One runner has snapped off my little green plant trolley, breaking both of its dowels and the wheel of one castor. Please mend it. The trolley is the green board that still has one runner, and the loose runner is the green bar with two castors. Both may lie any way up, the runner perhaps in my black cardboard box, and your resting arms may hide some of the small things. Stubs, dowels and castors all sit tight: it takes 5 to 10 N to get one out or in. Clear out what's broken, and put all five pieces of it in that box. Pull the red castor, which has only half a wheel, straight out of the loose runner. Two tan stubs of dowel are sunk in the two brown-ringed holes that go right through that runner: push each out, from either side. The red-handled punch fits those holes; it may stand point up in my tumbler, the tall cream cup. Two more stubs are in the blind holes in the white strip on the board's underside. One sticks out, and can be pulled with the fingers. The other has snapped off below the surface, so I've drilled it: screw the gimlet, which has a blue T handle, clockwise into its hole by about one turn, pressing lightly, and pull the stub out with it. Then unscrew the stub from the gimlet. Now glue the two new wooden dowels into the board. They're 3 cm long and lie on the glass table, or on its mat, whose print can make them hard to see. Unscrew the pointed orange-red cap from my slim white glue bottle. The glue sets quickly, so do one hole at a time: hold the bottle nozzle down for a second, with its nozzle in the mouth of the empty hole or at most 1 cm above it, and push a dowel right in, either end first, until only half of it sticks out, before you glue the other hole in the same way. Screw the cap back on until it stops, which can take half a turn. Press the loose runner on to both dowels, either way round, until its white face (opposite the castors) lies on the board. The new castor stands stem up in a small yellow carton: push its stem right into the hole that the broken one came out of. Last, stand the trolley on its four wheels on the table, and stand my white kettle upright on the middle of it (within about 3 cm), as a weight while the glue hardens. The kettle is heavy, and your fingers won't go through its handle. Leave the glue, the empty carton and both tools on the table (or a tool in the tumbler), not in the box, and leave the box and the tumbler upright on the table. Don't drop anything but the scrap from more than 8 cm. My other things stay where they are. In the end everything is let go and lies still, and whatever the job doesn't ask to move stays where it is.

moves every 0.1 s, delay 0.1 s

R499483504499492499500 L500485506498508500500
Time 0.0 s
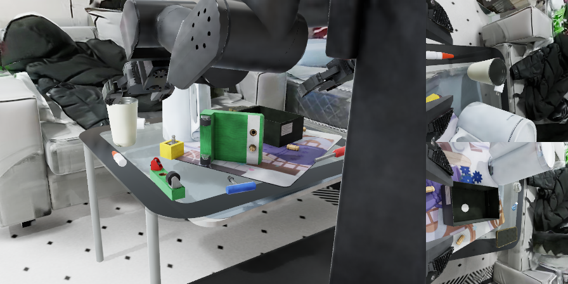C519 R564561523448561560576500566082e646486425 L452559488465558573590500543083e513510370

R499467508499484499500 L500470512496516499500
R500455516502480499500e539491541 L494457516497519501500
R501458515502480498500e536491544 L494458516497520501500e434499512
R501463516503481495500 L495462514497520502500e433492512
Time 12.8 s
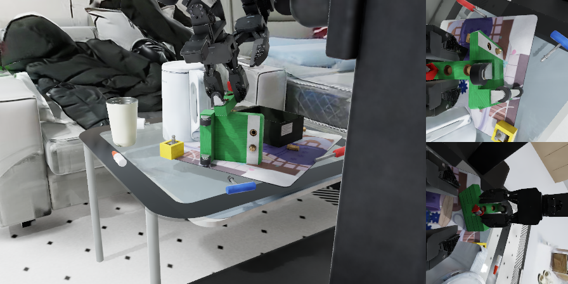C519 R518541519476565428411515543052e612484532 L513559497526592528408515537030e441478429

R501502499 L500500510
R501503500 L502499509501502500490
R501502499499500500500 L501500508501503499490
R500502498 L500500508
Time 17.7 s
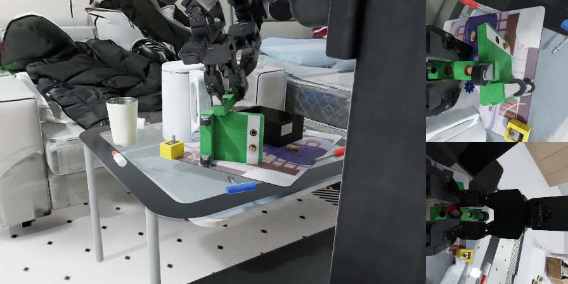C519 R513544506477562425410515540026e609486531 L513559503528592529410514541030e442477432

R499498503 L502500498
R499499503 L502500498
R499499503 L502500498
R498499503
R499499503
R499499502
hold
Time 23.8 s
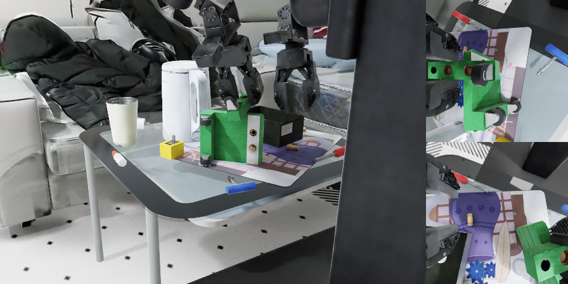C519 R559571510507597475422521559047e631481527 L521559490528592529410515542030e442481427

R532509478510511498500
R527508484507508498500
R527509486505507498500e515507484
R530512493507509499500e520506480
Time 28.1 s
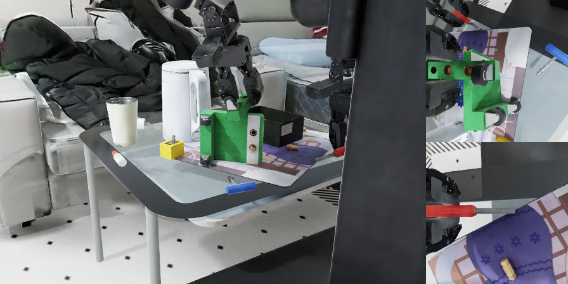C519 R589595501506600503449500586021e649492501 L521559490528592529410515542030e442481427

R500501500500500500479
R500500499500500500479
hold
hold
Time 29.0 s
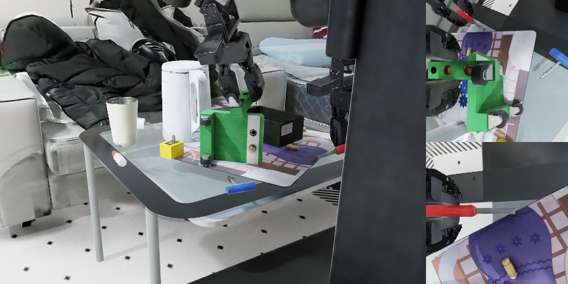C519 R590591501507600502449502586021e650490502 L523555493531590531409519536030e441480426

R493470526493498503490 L511481518501489491490
R492474533495499503490 L510487515500490492490
R492476535494499504490 L510491514500490491490
R492477535492498504490 L510492516500490491490
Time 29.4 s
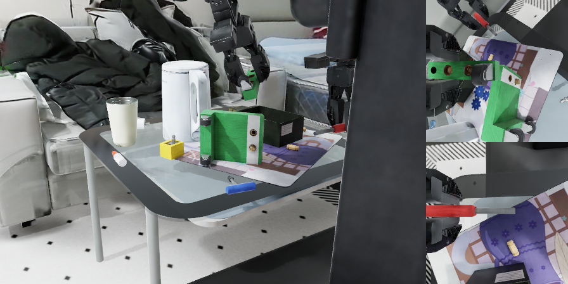C519 R587579508504599488447512584021e653479509 L528546501537585538407532520030e442481425

R495478541494499503490 L510494515500491491490
R494483542493499503490 L511495516500491491490
R495488543492499503490 L512497516499491490490
R496490544493499503490 L512497515499491490490
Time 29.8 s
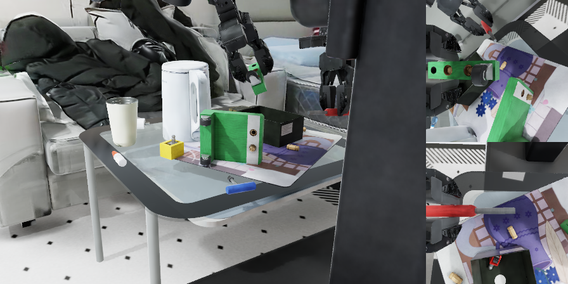C519 R585572522500597474444521580021e653474514 L531545507542580543410543507030e443485424

R496497542492499503490e489512505 L512497515499491490490
R494505540491499503490e483522505 L513498515499492490490
R495509539491500503490 L512499515499492490490
R495513538491500503490 L512499515499492490490
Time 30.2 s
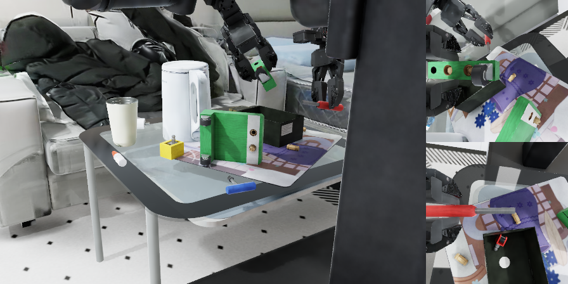C519 R583573534498593463441529575021e648478516 L534544513546575548415553497030e446488424

R496518535491500503490 L513499515498492489490
R497520533492500502490 L513499516498492489490
R498518530493501501490 L514501519498491487490
R497516526494501502490 L516502522498489485490
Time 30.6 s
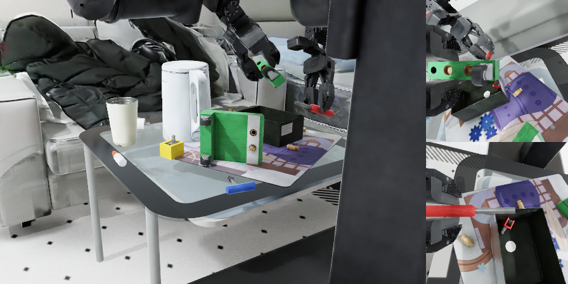C519 R580580547495587451438536570021e635487520 L538544520550569552425565486030e450493424

R498515524494500502490 L516505522497489484490e521522499
R499514524494500501490 L518506522497490484490
R497507515496501501490 L517512523496490483490
R496500506 L517517523496490483490
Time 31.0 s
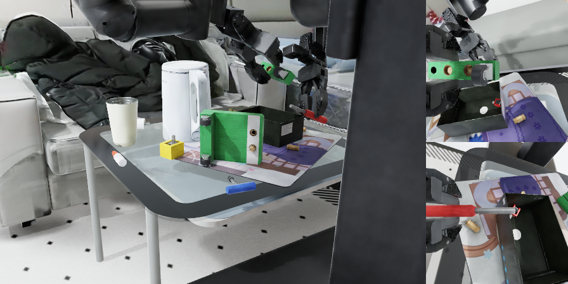C519 R578586555493582443436540566021e618492525 L544546529556559558444579474030e457500424

R495498501 L513526519496492486490
R492498500e496494506 L512530515497494488490
R493498500e496493506 L510530512497495490490
R500498502 L508518505498498494490
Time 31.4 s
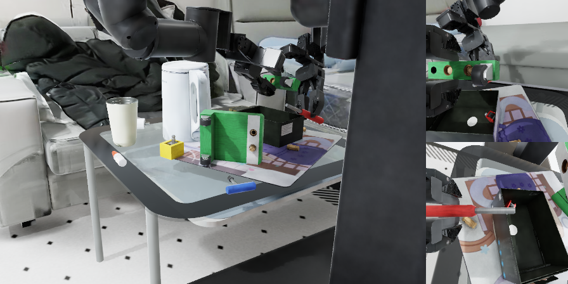C519 R576586555492581442437541566021e615491527 L548558538560549563466587465030e465506426

R499499501500499500490 L507514503499499496490
R497498502e495497503 L506515505499498496490
R497498501 L507517503499499496490
R499499502 L507513502499499497490
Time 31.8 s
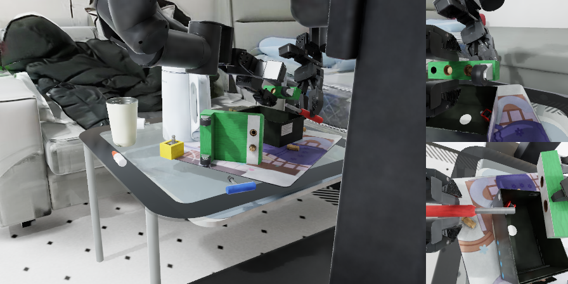C519 R575585555493581442436541565021e614490527 L549563540561548564470588463030e469508428

R499499502 L505510502499499498490
R499499502 L506507502500500497490
R499499501500501500490 L505507502
R498499501 L505507502500500498490
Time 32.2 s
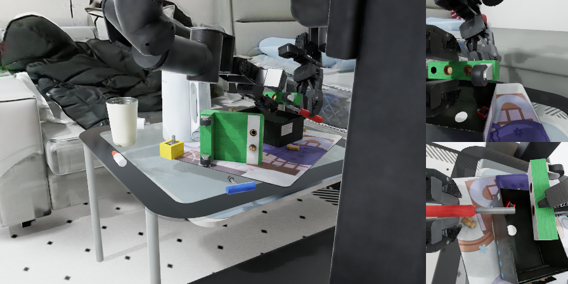C519 R575585555493581442437541565021e614490528 L550567541561546564473588462030e471509429

R498499501e497495504 L505505502500499498490
R498499501e497495505 L505505501
R502499503 L504504500
L503501500
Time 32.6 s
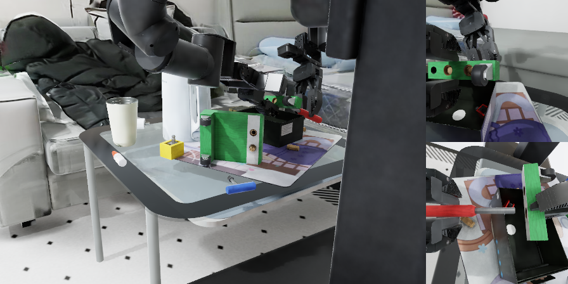C519 R575585555493581442437542565021e614489528 L550570541561546565475589461030e473509430

L504499500
L504498500
L504498500
L503499500
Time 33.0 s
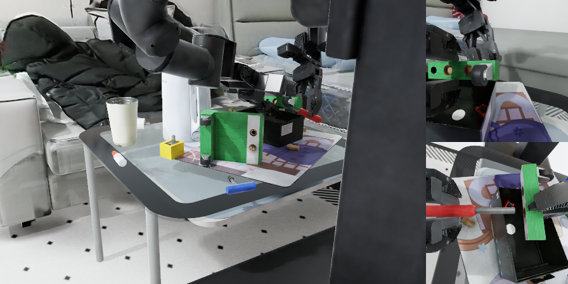C519 R574585555493581442437541566021e614489528 L551570541561545565475589461030e473509430

hold
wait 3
R497499500500499500490
R494498499500498501490
R491498499
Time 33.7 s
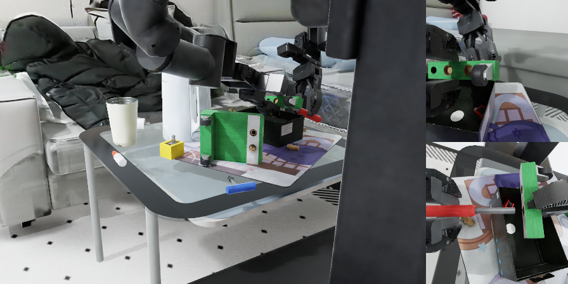C519 R574585555493581442436541565021e614488529 L551570541562545565475589462030e474509431

R491498498500498501490
R493498498
R496499497
R497499497
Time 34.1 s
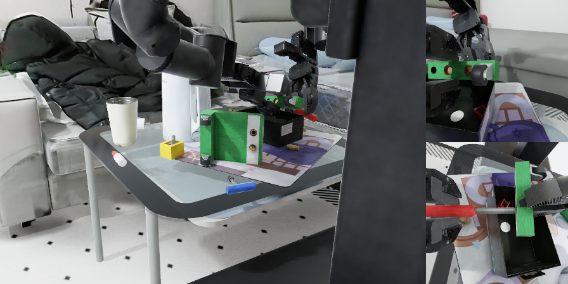C519 R571584555493581442435540564021e613488529 L551570541562545565475589462030e474509431

R498499497
R496498496e503495503
R493497495e504494504
R494496496
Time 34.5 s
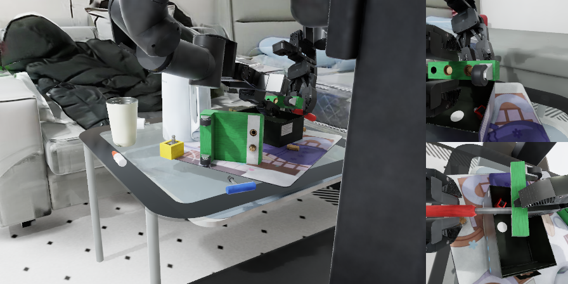C519 R570583554492581442435540565021e614487529 L551570541562545565475589462030e474509431

R491496494
R489496493
R493497495
R496497496
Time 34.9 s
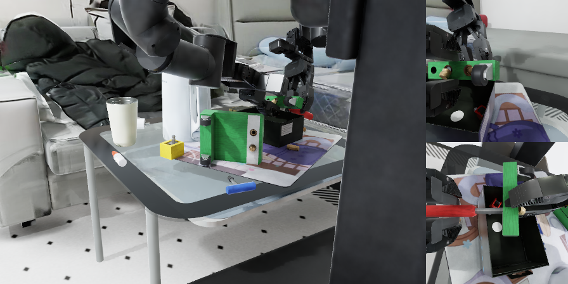C519 R567582552493581442435540564021e615486530 L551570541562545565475589462030e474509431

R494497495
R495498496
R498500497
hold
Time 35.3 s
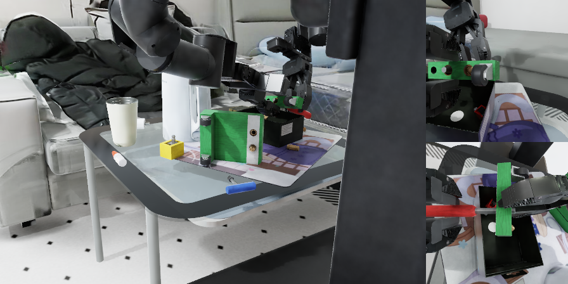C519 R565581551493581442435540564021e616486530 L551570541562545565475589462030e474509431

hold
hold
R510506506
R521511513
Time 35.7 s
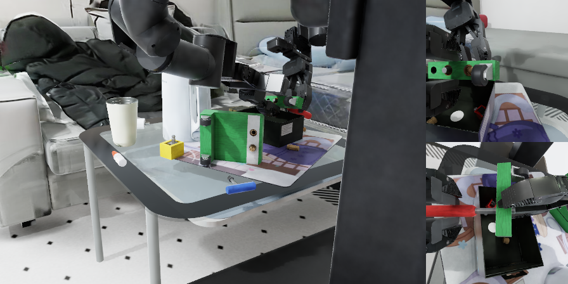C519 R565581551493581442434540564021e617486530 L551570541562545565475589462030e474509431

R526509505
R525503494
R520498483
R513495480
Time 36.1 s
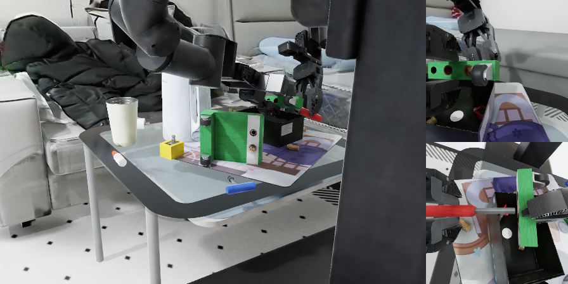C519 R575583552493581442435540565021e620486529 L551570541562545564475589462030e474509431

R504496485
R499498493
R497498497
R497498498
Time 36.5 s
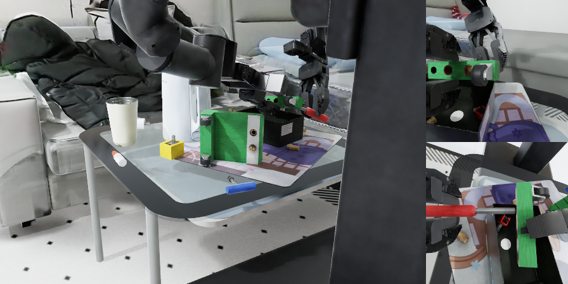C519 R577582547493581442435540564021e627484527 L551570541562545564475589462030e474509431

R496498498
R494497497
R494496497
R493496496
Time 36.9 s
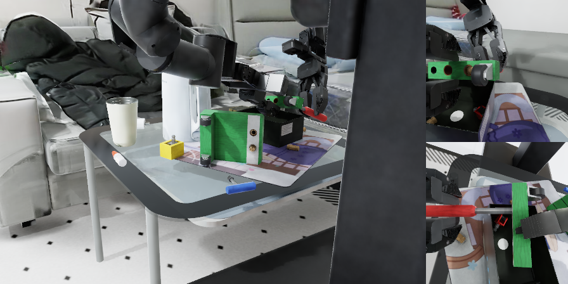C519 R576581546493581442435541564021e627483527 L551570541562545564475589462030e474509431

R491496495
R489495494
R490495495e499495503
R493496497e500495504
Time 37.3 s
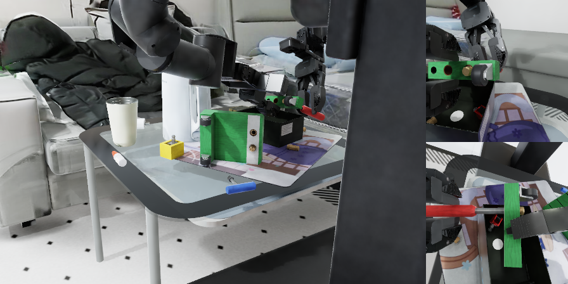C519 R573580544493581442435540564021e628483528 L551570541562545564475589462030e474509431

R495497497
R496497497
R498498499
hold
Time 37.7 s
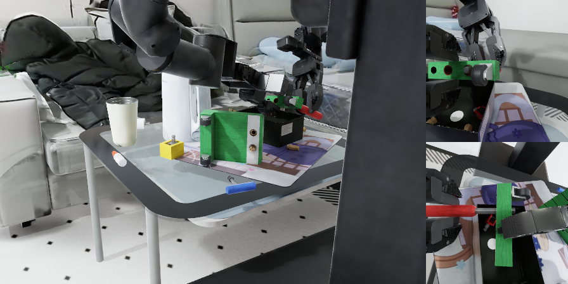C519 R571579543493581442435540564021e628482528 L551570541562545564475589462030e474509431

hold
hold
R511506508
R522513515
R524509500505501497490
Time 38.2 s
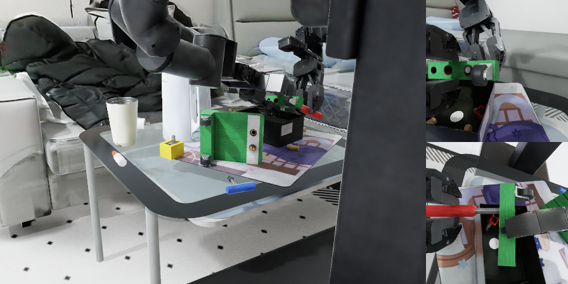C519 R574580545492581442434540564021e629481528 L551570541562545565475589462030e473509430

R519503480510502496490
R509495463511500498490 L492494495
R502492458510500498490 L485487491
R499490457510500498490 L480483490
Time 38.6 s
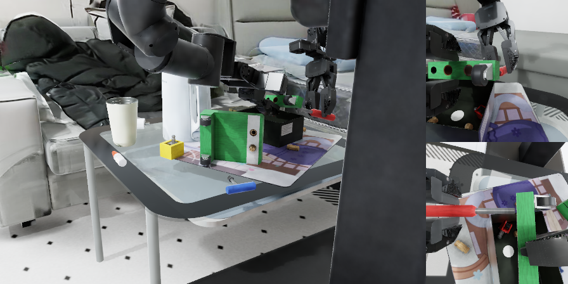C519 R581581539494589455439532572021e640475525 L550568540562545564475589462030e472509429

R499494458510500498490 L482482490
R500498457510500498490 L482482489
R500499457510501498490 L482483489
R501503458510501498490 L489490494
